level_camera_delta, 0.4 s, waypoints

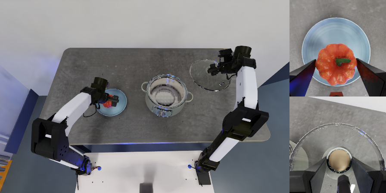R 393 643 559, -17 78 60, 96 1 26, 46. L -202 782 433, 8 92 39, 97 1 -23, 76. Camera 876, 2 86 51, 100 -2 0

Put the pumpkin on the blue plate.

R500500500500500500454 L503530516500500500459
